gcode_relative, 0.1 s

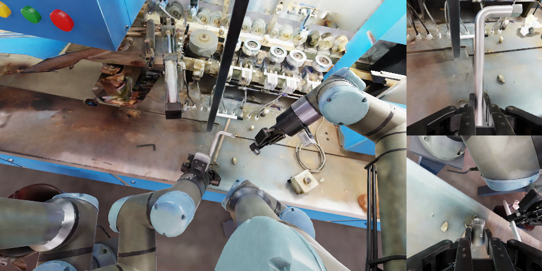R 266 -281 210, -14 54 -83, -9 82 56, 23. L 240 -107 149, 48 -43 -77, -56 -82 11, 15. Camera 70 1 768, 42 -18 -89, -19 -98 10

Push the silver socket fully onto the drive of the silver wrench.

T1 G91 G1 X1.5 Y-2.4 Z8.0 A2.8 B-0.1 C5.2 S0.0
T2 G91 G1 X-0.5 Y0.4 Z-1.5 A0.0 B0.0 C0.0 S0.2
